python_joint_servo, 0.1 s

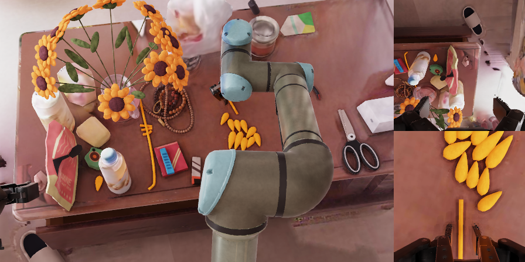R joints 79 -48 75 -117 -90 -27, 744 -233 26, -1 0 -100, -29 96 0, 30. L joints 71 -128 112 -103 -81 -14, 371 289 420, 49 1 -87, 3 100 2, 88. Camera -2 -27 1297, 45 -6 -89, -14 -99 0
right.servo_j([1.383, -0.840, 1.307, -2.045, -1.575, -0.469])
right.gripper.move(0.030)
left.servo_j([1.246, -2.226, 1.953, -1.797, -1.418, -0.241])
left.gripper.move(0.088)

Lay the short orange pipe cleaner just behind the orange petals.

right.servo_j([1.384, -0.861, 1.308, -2.030, -1.575, -0.468])
right.gripper.move(0.046)
